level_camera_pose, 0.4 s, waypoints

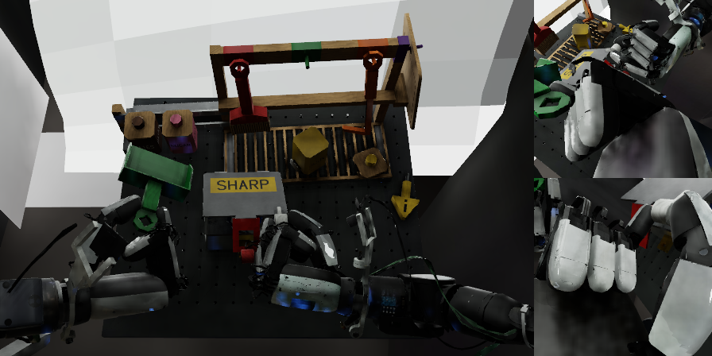R 6 717 267, -34 68 65, 93 18 30, 17, tips 52 100 73, 53 58 77, 28 80 14, 41 79 -2, 54 79 -14. L -166 622 250, -2 48 87, 88 43 -22, 18, tips 39 -95 72, 39 -51 74, 23 -73 15, 37 -72 0, 53 -72 -12. Camera 851, -2 90 43, 100 2 0
R501679317466568565593518530017t500500500i500500500m500500500r500500500l500500500 L458656312498548587588543478018t500500500i500500500m500500500r500500500l500500500

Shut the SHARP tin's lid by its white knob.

R501688314464561570593520530000 L458656312498548587588543478000
